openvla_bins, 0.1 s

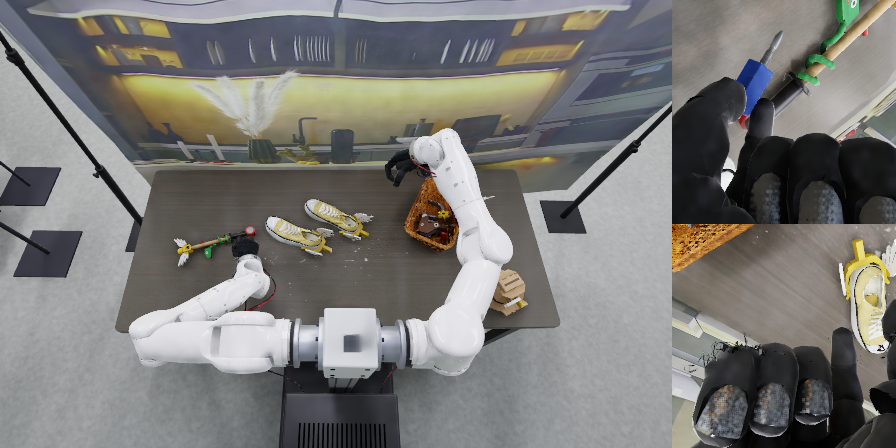R 200 -144 1264, -37 83 42, 17 51 -84, 27, tips 2 -138 202, 5 -168 194, 2 -128 109, 15 -127 98, 24 -125 89. L -336 111 1382, -12 36 92, -40 -87 29, 10, tips -6 150 186, -2 161 180, -18 123 105, -6 123 92, 0 126 80. Camera 1347, 2 -47 -88

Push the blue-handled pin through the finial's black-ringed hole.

128 128 128 128 128 128 83 128 128 128 128 128 128 128 128 128 128 128 128 128 128 128 119 124 125 137 132 119 0 128 128 128 128 128 128 128 128 128 128 128 128 128 128 128
